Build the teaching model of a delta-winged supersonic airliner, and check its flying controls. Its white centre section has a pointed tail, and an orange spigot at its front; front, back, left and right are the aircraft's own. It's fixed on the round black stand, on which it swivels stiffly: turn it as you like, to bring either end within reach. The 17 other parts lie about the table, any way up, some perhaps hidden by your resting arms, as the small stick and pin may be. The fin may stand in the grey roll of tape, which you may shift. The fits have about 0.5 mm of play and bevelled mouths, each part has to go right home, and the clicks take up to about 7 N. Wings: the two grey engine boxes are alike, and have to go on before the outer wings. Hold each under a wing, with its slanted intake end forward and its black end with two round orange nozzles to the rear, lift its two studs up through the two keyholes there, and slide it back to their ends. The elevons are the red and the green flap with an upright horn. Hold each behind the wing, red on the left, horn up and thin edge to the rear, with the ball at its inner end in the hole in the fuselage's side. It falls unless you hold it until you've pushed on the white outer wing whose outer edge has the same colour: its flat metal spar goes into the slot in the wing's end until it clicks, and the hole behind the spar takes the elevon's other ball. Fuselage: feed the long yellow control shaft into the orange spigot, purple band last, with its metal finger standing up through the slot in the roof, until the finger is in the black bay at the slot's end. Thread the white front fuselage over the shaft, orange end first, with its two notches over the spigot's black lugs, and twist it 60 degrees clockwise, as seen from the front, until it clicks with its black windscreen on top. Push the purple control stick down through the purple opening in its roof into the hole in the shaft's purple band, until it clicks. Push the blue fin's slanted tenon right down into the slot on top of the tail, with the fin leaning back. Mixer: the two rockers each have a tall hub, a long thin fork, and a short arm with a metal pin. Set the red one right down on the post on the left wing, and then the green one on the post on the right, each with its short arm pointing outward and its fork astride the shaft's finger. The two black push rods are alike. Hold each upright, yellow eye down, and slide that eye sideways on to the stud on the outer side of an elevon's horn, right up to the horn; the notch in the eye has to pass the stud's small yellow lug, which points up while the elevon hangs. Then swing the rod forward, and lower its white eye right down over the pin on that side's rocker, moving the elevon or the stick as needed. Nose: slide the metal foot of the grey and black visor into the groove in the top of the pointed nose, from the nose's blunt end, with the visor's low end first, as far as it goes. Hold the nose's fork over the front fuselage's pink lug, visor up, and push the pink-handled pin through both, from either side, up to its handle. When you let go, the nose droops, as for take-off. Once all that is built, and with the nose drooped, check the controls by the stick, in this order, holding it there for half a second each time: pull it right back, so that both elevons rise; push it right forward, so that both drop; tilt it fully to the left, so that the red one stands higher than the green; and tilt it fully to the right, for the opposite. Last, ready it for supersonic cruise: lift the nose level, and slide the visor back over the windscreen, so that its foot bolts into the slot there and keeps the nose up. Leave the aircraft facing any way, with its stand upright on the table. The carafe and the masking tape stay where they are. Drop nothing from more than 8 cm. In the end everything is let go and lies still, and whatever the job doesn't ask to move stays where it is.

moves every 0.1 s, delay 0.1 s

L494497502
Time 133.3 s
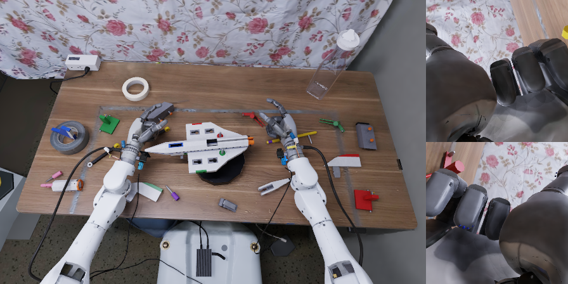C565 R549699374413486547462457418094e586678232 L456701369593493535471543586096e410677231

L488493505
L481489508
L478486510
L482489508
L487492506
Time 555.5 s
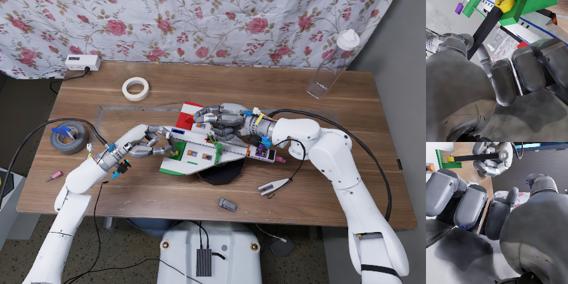C565 R491652337404495474521425437020e597660252 L469678332593533484516501599007e400672220

hold
hold
hold
L501500500501500501496
L502500499503500503496
L503500499504500507496
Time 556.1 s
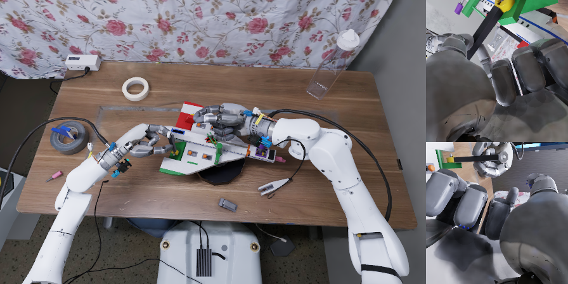C565 R491652337404495474521425437020e597660252 L470678332593534485516499599007e399672220

L504500499503500509496
L504500499502499509496
L505501498502499509496
L505501498502500510496
L505502498502500510496
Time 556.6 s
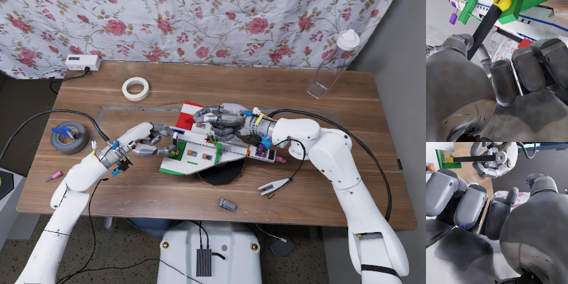C565 R491652337404495474521425437020e597660252 L472678331586550487517497599007e396669220

L504502498502500510496
L504502498502500509496
L504502498502500509496
L505502498502500510496
L505502498502500510496
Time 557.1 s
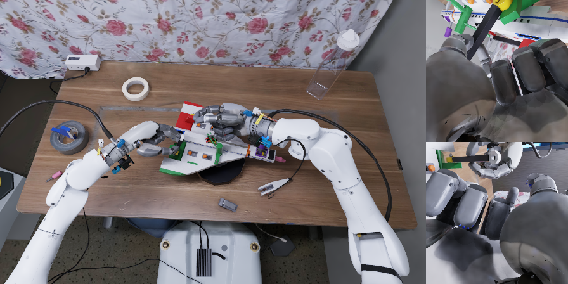C565 R491652337404495474521425437020e597660252 L475678331576564489518495598007e393666220

L504502498502500509496
L504503498502500509496
L504503498502500510496
L505504498502500510496
L505504498502500509496
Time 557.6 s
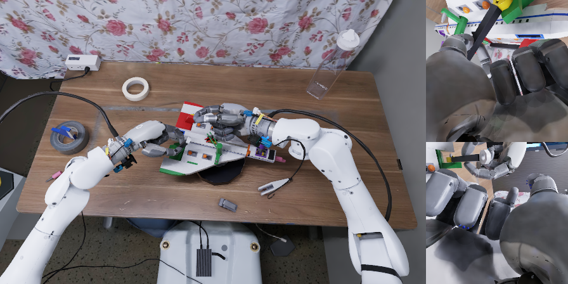C565 R491652337404495474521425437020e597660252 L477680330565576492518494598007e390663220

L505505498502500509496
L506506497502500509496
L506507497501500509496
L507508497501500508496
L507508496501500508496
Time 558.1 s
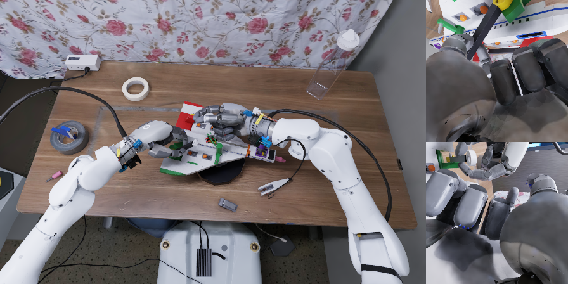C565 R491652337404495474521425437020e597660252 L480682330553585496519493598007e389661222

L507508496501500508496
L508508496500500508496
L508508495500500507496
L509507495500501506496
L509506495500501506496
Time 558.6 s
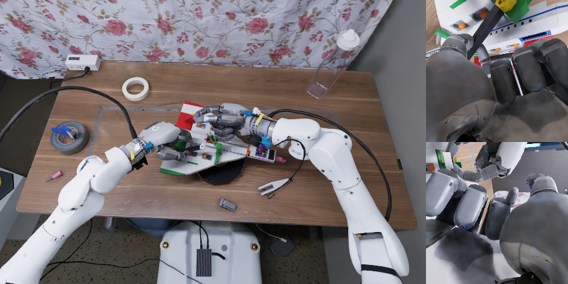C565 R491652337404495474521425437020e597660252 L483685329542591499518493598007e388660225

L510505495500501505496
L511504494501501504496
L511505494501501505496
L511504494501501505496
L509502495
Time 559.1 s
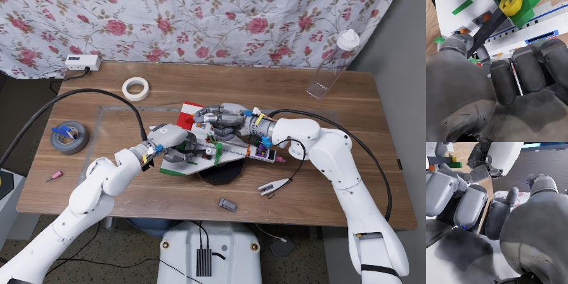C565 R491652337404495474521425437020e597660252 L486687329533594501518493598007e389661228

L509502495500502503496
L508504496501501506496
L507503496501501505496
L509502495500501504496
L508503496501501506496
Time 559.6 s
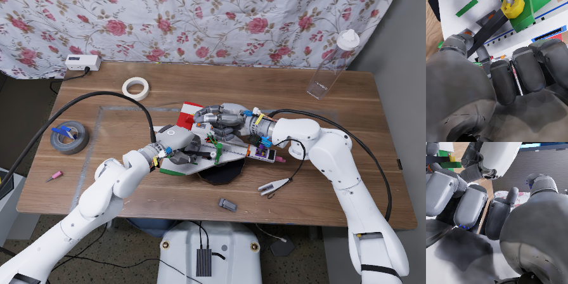C565 R491652337404495474521425437020e597660252 L488689328525597502519492598007e390661231

L507502496501501504496
L506500496
L503500497
L501500498
L501500498
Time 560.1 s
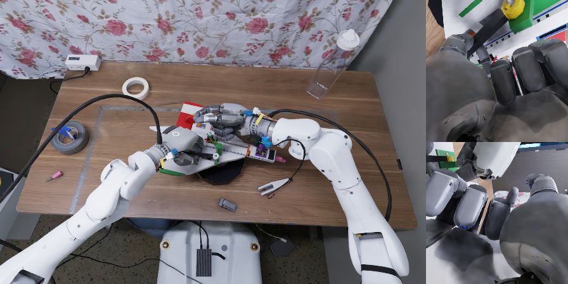C565 R491652337404495474521425437020e597660252 L490689327522597503520492598007e391661233

L501500498
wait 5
L501501500500501501496
L501502500501502502496
L501502501503502503496
L500502502503502503496
L501502502502501504496
L500502503502501504496
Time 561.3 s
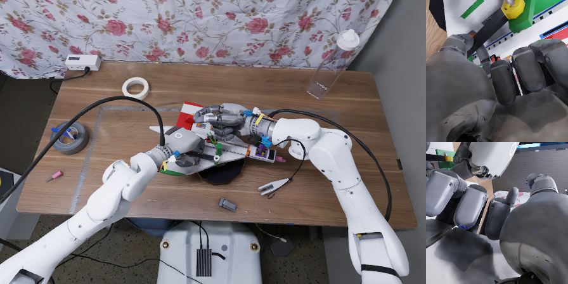C565 R491652337404495474521425437020e597660252 L491690327517598506524490597007e391661234

L500502502502500504496
L499502502502500504496
L499501502501500504496
L499501503501500504496
L499501503502499505496
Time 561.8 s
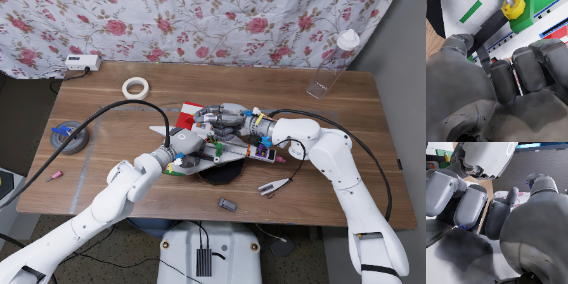C565 R491652337404495474521425437020e597660252 L491691326511599507526490596007e392661235

L499502503502499505496
L500500500500500500496
L500500500500500500496
L498501501
hold
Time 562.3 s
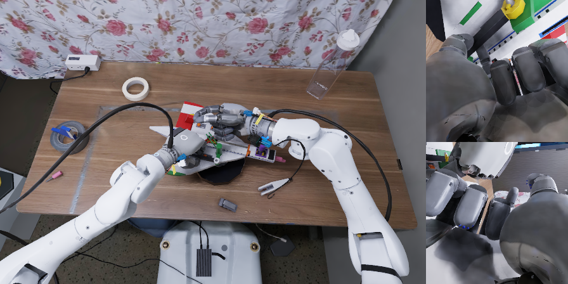C565 R491652337404495474521425437020e597660252 L491692326507599509526490596007e392661237

hold
hold
L500500501501501502496
L500501502502502503496
L500501502503501504496
L499502502503501505496
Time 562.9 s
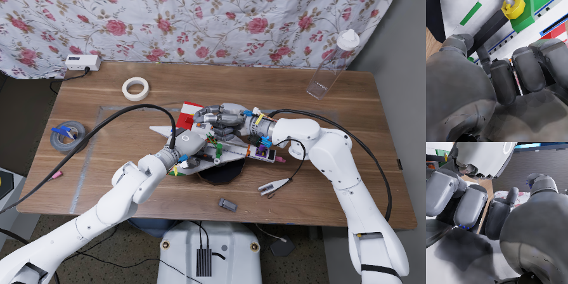C565 R491652337404495474521425437020e597660252 L491693326504599511528489595007e393661238

L500501501502500505496
L500501502502500505496
L501501501501500503496
hold
L500500500
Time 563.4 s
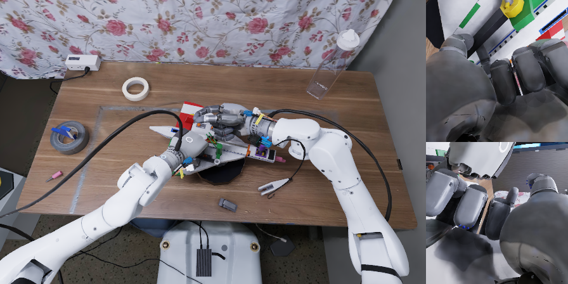C565 R491652337404495474521425437020e597660252 L491693326498599513529488595007e394661239

hold
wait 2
L500500500500500500526
L500500500500500500526
L500500500500500500518
hold
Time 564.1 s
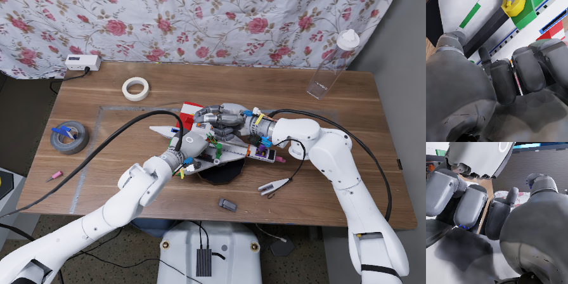C565 R491652337404495474521425437020e597660252 L491693326498599513529488595027e394661239

hold
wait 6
L499500499500500500505
L498500498500500500505
L498501498
hold
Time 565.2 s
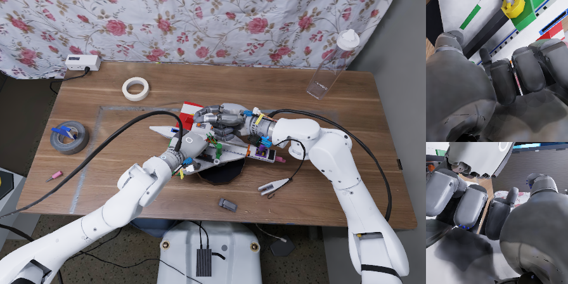C565 R491652337404495474521425437020e597660251 L491693326497599513529488595031e393661239

hold
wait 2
R508500503 L501490498
R516501505 L501481497
R527501510 L497471499501499499500
R532502511 L494466501501498499500
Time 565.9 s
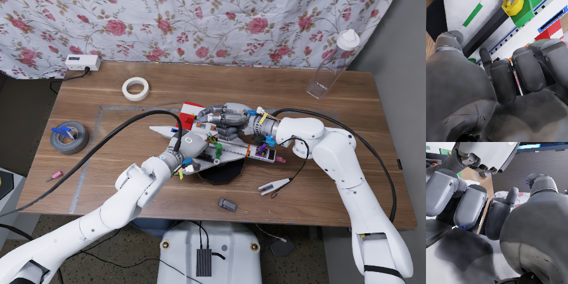C565 R496652338404495473522425437020e600659249 L491688324498599512528489595032e392660238

R539503514503505501500 L472476510503490498500
R544503516506508502500 L454486518504483497500
R553505517509512503500 L438502519504478496526
R560505518511515503500 L433507519504478495526
R565507517512518502500 L428512517504477495514
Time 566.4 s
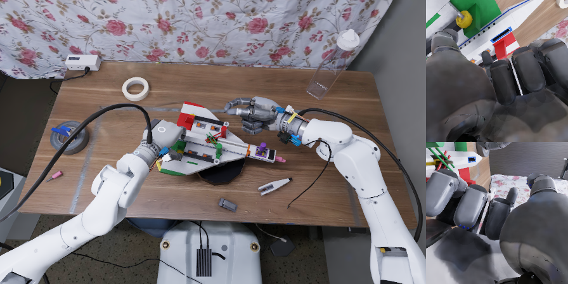C565 R519652346401494488513435425020e607659238 L469681333501598519500481598055e387657231

R566508516513519501500 L426513517504477495500
R567508514513519501500 L427515514505478495500
R567507513513520501500 L426515513506478495500
R567507512512521500500 L426515511506478495500
R565506510511520500500 L425514509506479495500
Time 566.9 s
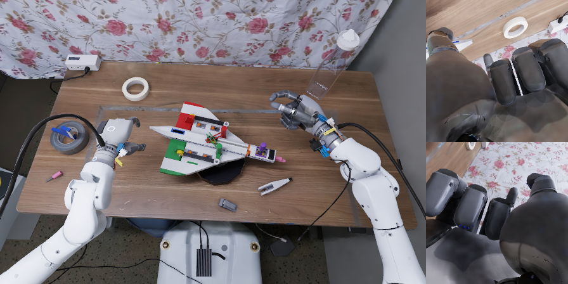C565 R551653354402493520485456411020e608664219 L433685342501595531462472588057e385657214

R558505507510518500500 L425512508508480495500
R552504506509516500500 L424512508509479495500
R541503504506513500500 L425513506509479495500
R535502503505512499500 L426512506510480496500
R524501502504508499500 L426512505510481496500
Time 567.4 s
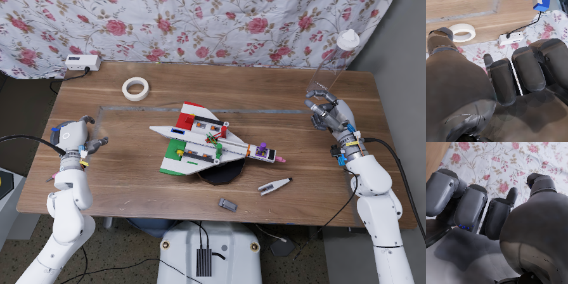C565 R575654357410491543461470413020e605668211 L397689347496588547432463564057e392665205

R517502501502505500500 L427513505510481496500
R509501501 L435513506510483497500
R504500500 L444513507509485497500
L462518508506490498500
L475521509504494499500
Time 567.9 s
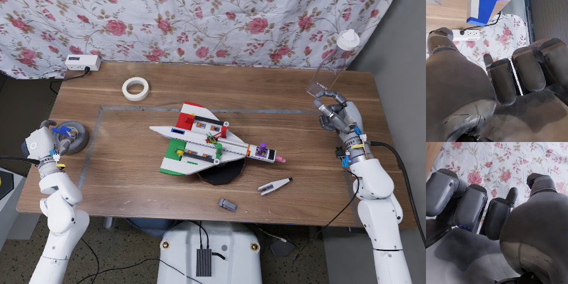C565 R579655357412490547458471414020e604669209 L368696350486580558417459537057e400673206

L489519508
L497517506
L501509505
L501504503
L501500502
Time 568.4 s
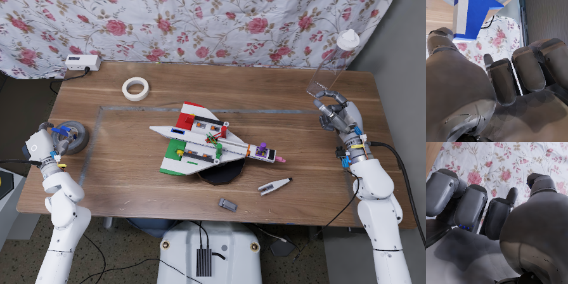C565 R579655357412490547457471414020e604669209 L365702352485580559416459535057e404676209

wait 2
L500506506
L499513510
L499518513
L498520515
L498516512
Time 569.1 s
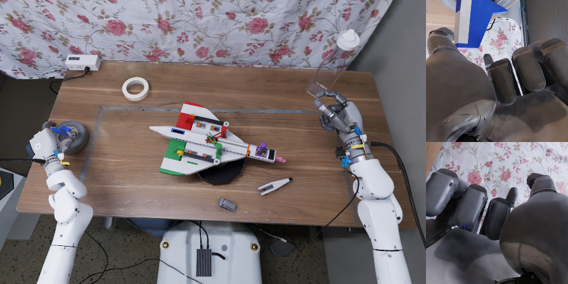C565 R579655357412490547457471414020e604669209 L364708357485579559416458535057e405676213

L499511509
L500505505500500499460
L501502503500500499460
L500500501500500500464
L500500501500500500465
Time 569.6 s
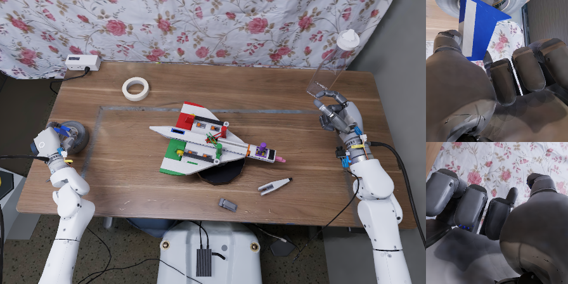C565 R579655357412490547457471414020e604669209 L364711359486580559416459535038e406677216

L500500500500500500465
L501497500
L501493500
L500480500
L499469500
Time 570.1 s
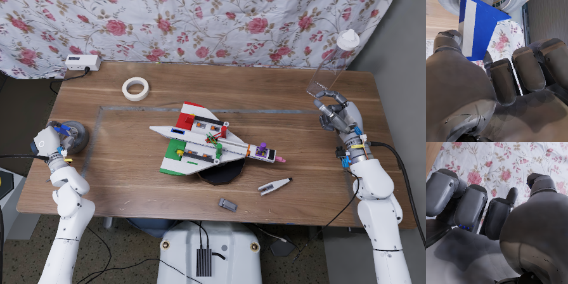C565 R579655357412490547457471414020e604669209 L365708359487580558415460535038e405676216

L498464500
L499466500
L499481499
L499492499
L499500498
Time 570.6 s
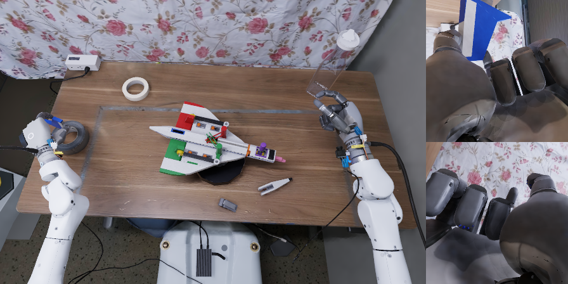C565 R579655357412490547457471414020e604669209 L364696359486579559416459535038e401674215

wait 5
L509498500501505501490
L518496500501509502490
L531492498502515504490
L541489498502520506490
R493499497502497497510 L553486495502526507490
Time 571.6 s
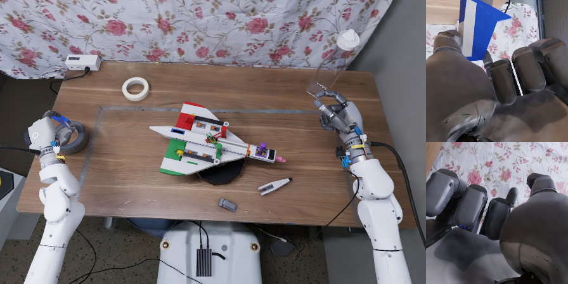C565 R579655357412490547457471414020e604669209 L376693359494577563426454550038e397670210

R485498494503495493510 L560484493502529508490
R472497489505490488505 L563482491502530509490
R462495484507486484500 L564483490502530508490
R454493480509483479500 L564481489502530508490
R449492478511481476500 L562481488502530508490
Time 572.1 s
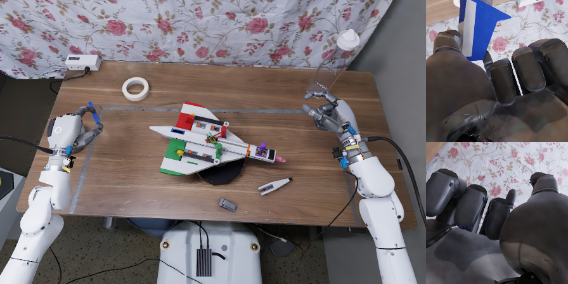C565 R565653351405508530469489406029e608665211 L409683355518575563468444576038e387659205

R446490476513479476500 L560479487502530508490
R446490475513479476500 L560479486502529508490
R448491475513479476500 L560476484503528507490
R449489474515479475500 L561476482503528506490
R450489473516479476500 L560475479504527506490
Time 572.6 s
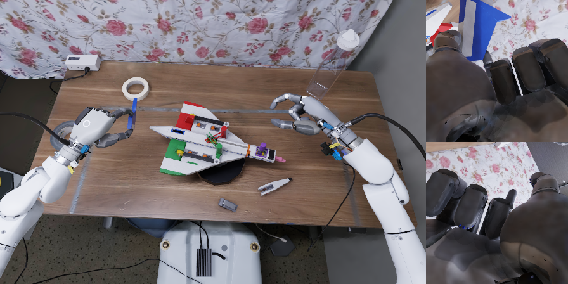C565 R539650338412547503506518402029e613657221 L441673345539577551517440578038e379647215

R450488472517479477500 L559474477505526505490
R451490472518480478500 L559475473505526503490
R452490471519480479500 L559476471505525502490
R456492472517482481500 L557476470506524502490e508508531
R459494475516484483500 L557475468506524501490e511511532
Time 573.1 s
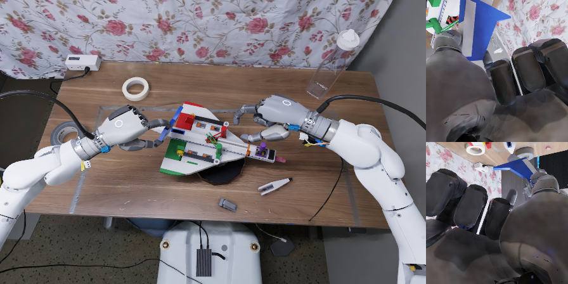C565 R516647325437578495548534419029e614651234 L470664330553577536552437558038e379643229

R466501481513488489500 L552476470506522500490
R470507485509491493500 L546478473506519500490
R480512491503495497500 L538483478505516500490
R487511495 L531485481504513500490
R495507499 L521489487503509500490
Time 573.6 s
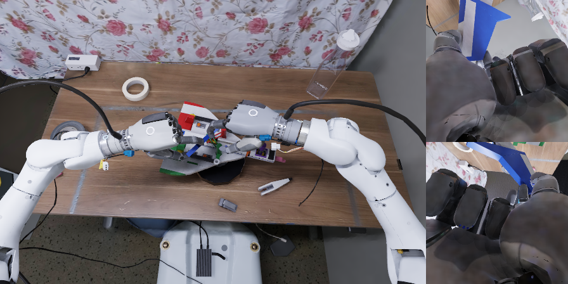C565 R504650319448585499562537430029e612650242 L490656317561575524567434534038e384647241

R498502499 L515492491502506499490
L508496495501503499490
L503498498
L501498499
L501498499
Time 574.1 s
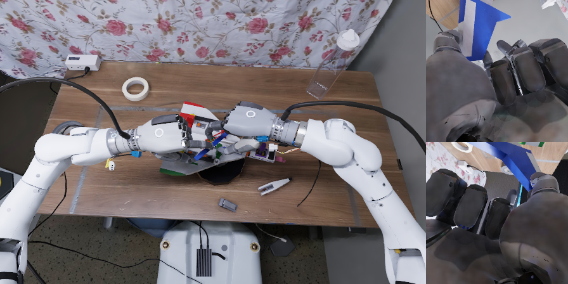C565 R504651319447585498562537430029e611651242 L494654314563574522568433530038e386648244

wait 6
R496506500
R492512500499500499500
R493510499
R495508499
R495508500
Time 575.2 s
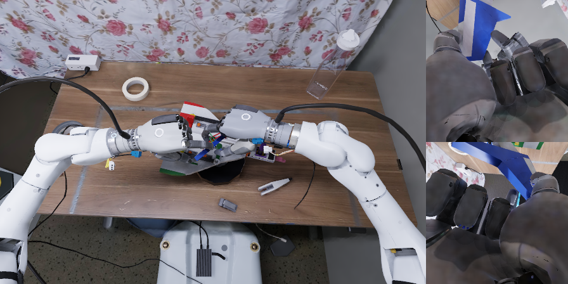C565 R501655319448586498562536430029e610653242 L494654314563574522568433530038e386648244

R494508500
R495508499
R497507500
R497507500
R496507500
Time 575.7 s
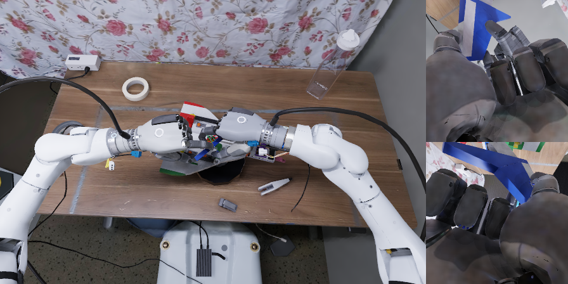C565 R499658319448586498562536430029e609654242 L494654314563574522568433530038e386648244

R496506499
R498504500500500499470
R500502500500500499470
R500501500500500500493
R500501500500500500493
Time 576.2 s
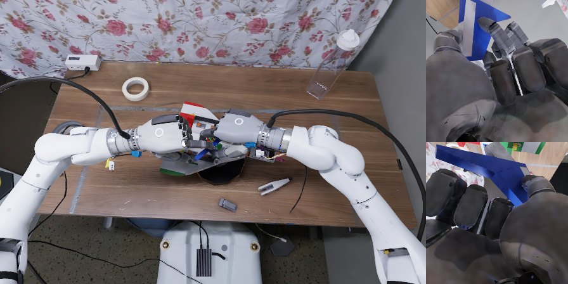C565 R498660319449586498562535430009e608655242 L494654314563574522568433530038e386648244

R500501500500500500493
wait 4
L500500500500500500518
L500500500500500500518
L500500500500500500516
hold
hold
hold
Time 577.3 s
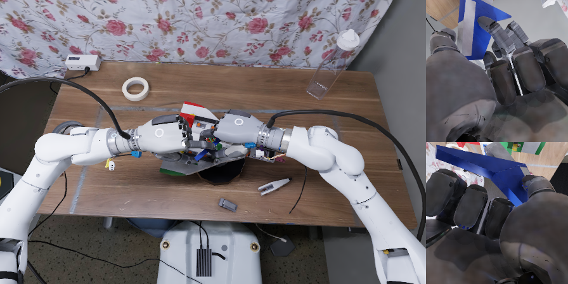C565 R498660319449586497562535430009e608655242 L494654314563574522568433530050e386647244

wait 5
L494494498
L489487496
L481482496
L477481497500499501500
R494501506498503501493 L471495516496492501500
R487502512496506502493 L467510533492487501500
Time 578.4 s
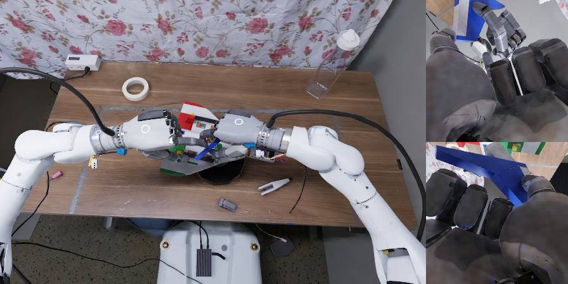C565 R498660320448585497561535429009e606657243 L485645314564574523566433533050e382642241

R476504518494511503493 L463525546488482501500
R470505522492514504493 L462529551487480499500
R462506525489517506493 L461533553487479498500
R457507530488520508493 L461534552487479498500
R455506528488522509493 L462534551487479497500
